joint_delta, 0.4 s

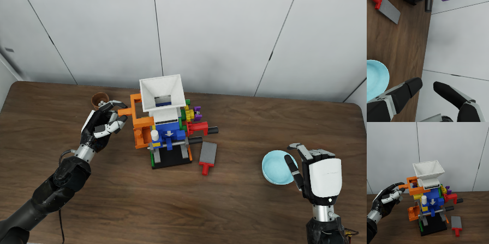R joints 2 -35 -19 -27 -36 -7 5, 404 -315 249, 75 37 -56, 54 15 83, 14, tips 0 139 178, -6 170 175, -16 123 108, -30 128 112, -51 130 118. L joints -25 42 -30 -20 -69 4 29, 479 141 266, 15 -85 50, 98 20 5, 20, tips 45 142 167, 43 179 163, 39 129 100, 54 131 101, 76 130 103. Camera 102 -56 1005, 44 4 -90, 8 -100 0

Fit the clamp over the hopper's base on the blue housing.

R500500500500500500500505t500501500i500499500m500500500 L482472484508517504515480t500500500i500499500
